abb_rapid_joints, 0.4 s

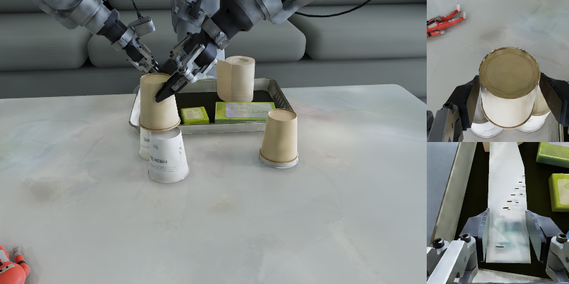R joints -18 30 -71 98 20 3 -30, 223 -96 68, -10 63 -77, 99 17 0, 38. L joints 27 -61 34 -79 -26 18 33, 477 -85 145, 19 -74 -64, -97 -26 1, 56. Camera 1055 -10 383, -86 3 -51, 4 100 -1
T_ROB_R: MoveAbsJ [-18.4,30.2,-70.8,97.5,19.7,3.1,-29.7], vmax, fine, tool0;
T_ROB_R: g_MoveTo 38.0;
T_ROB_L: MoveAbsJ [26.6,-60.5,34.0,-79.3,-25.6,18.3,32.6], vmax, fine, tool0;
T_ROB_L: g_MoveTo 56.5;

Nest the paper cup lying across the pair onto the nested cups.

T_ROB_R: g_MoveTo 34.8;
T_ROB_L: MoveAbsJ [26.1,-59.6,33.4,-81.8,-26.3,20.3,32.6], vmax, fine, tool0;
T_ROB_L: g_MoveTo 54.0;
